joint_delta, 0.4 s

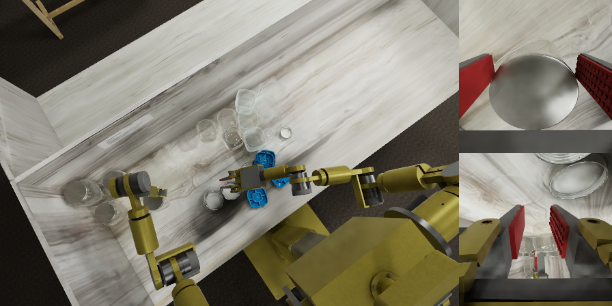R joints -81 106 -153 89 -2 -57 4, 446 141 94, 37 68 -63, -88 47 0, 26. L joints -139 -84 116 -64 -27 107 13, 578 408 118, -1 -4 -100, -58 -82 4, 75. Camera 333 186 1257, 18 -12 -98, -57 -82 0

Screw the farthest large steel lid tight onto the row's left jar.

R518527491468508477502501 L487494502517500495500508
